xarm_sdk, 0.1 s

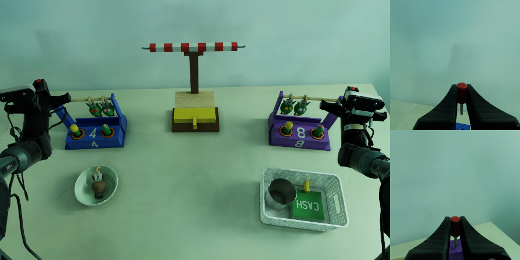R 517 -453 211, 96 -29 0, -29 -96 0, 12. L 537 438 239, 97 24 1, 24 -97 -1, 12. Camera 16 -12 766, 56 1 -83, 0 -100 -2
right.set_servo_cartesian([517.2, -452.7, 211.4, 81.2, -89.9, 82.1])
right.set_gripper_position(101)
left.set_servo_cartesian([536.8, 438.4, 239.2, -43.1, -89.6, -122.7])
left.set_gripper_position(104)

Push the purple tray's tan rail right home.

right.set_servo_cartesian([523.2, -454.5, 205.9, 99.2, -89.9, 64.2])
right.set_gripper_position(0)
left.set_servo_cartesian([539.0, 438.6, 243.0, -15.6, -89.1, -150.4])
left.set_gripper_position(44)
